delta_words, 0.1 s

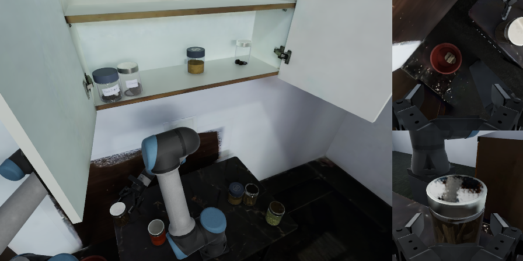R -393 1015 634, -52 35 -78, -83 0 56, 85. L -607 779 603, 0 100 -1, 92 0 -38, 85. Camera 1099, 0 61 79, 100 0 0

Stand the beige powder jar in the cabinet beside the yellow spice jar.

R left 8 down 8 near 13 tipaway 0 open 1 L right 0
